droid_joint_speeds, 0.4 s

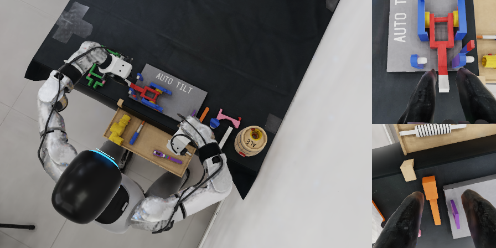R joints -78 -53 79 4 -21 -27 65, 280 -93 59, 8 7 -99, 16 98 8, 39. L joints -64 57 -61 43 -30 -7 -73, 325 169 88, 3 -59 -81, -100 -5 0, 22. Camera 101 -177 1220, 16 9 -98, 49 -87 0

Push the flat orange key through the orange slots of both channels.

[0.01, -0.02, 0.06, -0.12, -0.28, -0.02, -0.06, 0.51, 0.00, 0.00, 0.00, 0.00, 0.00, 0.00, 0.00, 0.73]
